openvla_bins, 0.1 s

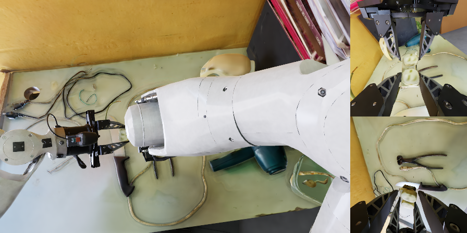R -99 43 653, -26 12 96, 14 99 -9, 49. L -142 50 672, 83 -5 56, 11 99 -8, 33. Camera 799, 0 -40 -91

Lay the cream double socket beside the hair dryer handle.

128 128 129 128 128 128 156 128 128 128 128 128 128 0
